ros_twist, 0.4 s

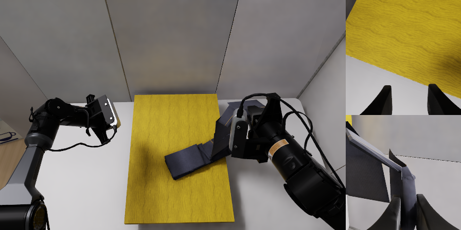R 283 -173 470, 89 12 -43, 43 5 90, 12. L 394 195 262, 35 -52 -78, -91 -37 -16, 29. Camera -12 15 941, 53 -1 -85, -2 -100 0

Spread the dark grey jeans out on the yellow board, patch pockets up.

right_twist: {linear: {x: 0.044, y: 0.082, z: 0.064}, angular: {x: -0.02, y: -0.24, z: -0.02}}
right_gripper: {position: 0.000}
left_twist: {linear: {x: 0.011, y: -0.013, z: 0.006}, angular: {x: -0.08, y: -0.05, z: -0.19}}
left_gripper: {position: 0.030}
